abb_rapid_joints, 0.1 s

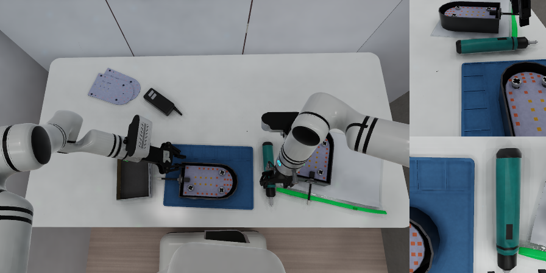R joints 66 80 -156 -84 94 70 56, 246 -173 96, -22 0 -98, 3 -100 0, 49. L joints -73 -90 51 -52 118 62 -26, 310 98 75, -2 -71 -71, -100 2 1, 20. Camera 157 -2 852, 28 4 -96, 2 -100 -3
T_ROB_R: MoveAbsJ [66.1,79.8,-156.0,-83.6,94.2,70.0,55.9], vmax, fine, tool0;
T_ROB_R: g_MoveTo 49.2;
T_ROB_L: MoveAbsJ [-73.2,-89.7,51.3,-52.4,118.0,62.0,-26.4], vmax, fine, tool0;
T_ROB_L: g_MoveTo 19.7;

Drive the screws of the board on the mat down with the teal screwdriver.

T_ROB_R: MoveAbsJ [66.0,84.2,-156.2,-74.0,94.5,69.8,50.6], vmax, fine, tool0;
T_ROB_R: g_MoveTo 49.6;
T_ROB_L: g_MoveTo 16.4;
